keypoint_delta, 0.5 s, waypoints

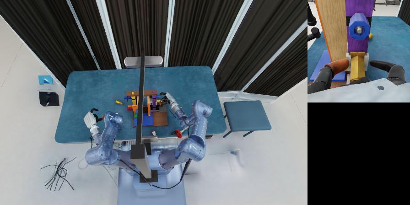R 29 1105 617, -96 28 -2, -3 -4 100, 36, tips 2 99 115, -9 130 136, -13 79 74, -29 85 66, -47 88 59. L -399 1076 491, 50 50 71, -71 -24 66, 51, tips 0 95 122, 14 141 136, 23 76 91, 36 82 75, 55 87 71. Camera 1265, -1 88 48, 100 1 0

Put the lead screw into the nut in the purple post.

R548471476497498514501500502t500500500i500498500r500500500l500500500 L500500500496499504504501496t500501499i500500500r500500500
